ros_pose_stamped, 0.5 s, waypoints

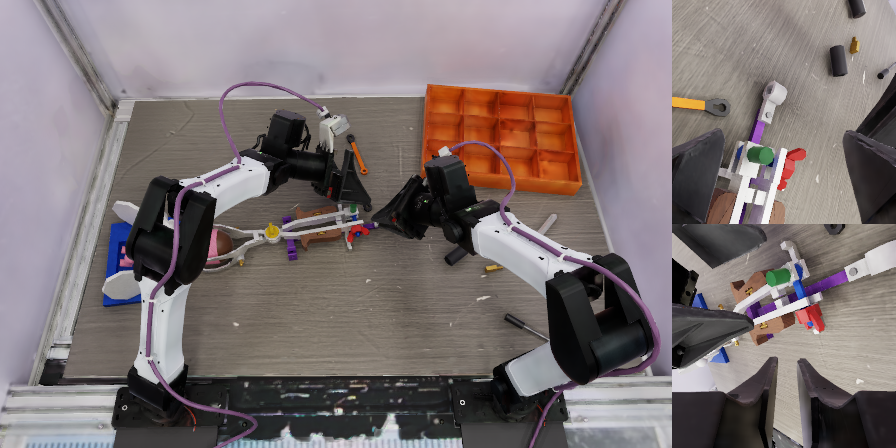R 327 -89 117, 54 52 -66, -25 -66 -71, 16. L 400 -42 101, 11 -90 -42, -67 -37 64, 89. Camera -162 -9 962, 49 1 -87, -1 -100 -2
right_pose: {position: {x: 0.3268, y: -0.0886, z: 0.1166}, orientation: {x: -0.884, y: 0.224, z: -0.214, w: 0.349}}
right_gripper: {position: 0.0165}
left_pose: {position: {x: 0.4004, y: -0.0417, z: 0.1009}, orientation: {x: 0.794, y: -0.279, z: 0.237, w: 0.485}}
left_gripper: {position: 0.0886}

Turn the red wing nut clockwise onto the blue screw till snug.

right_pose: {position: {x: 0.3286, y: -0.0806, z: 0.0873}, orientation: {x: -0.908, y: 0.233, z: -0.150, w: 0.315}}
left_pose: {position: {x: 0.4002, y: -0.0417, z: 0.1010}, orientation: {x: 0.794, y: -0.279, z: 0.237, w: 0.485}}
left_gripper: {position: 0.0894}
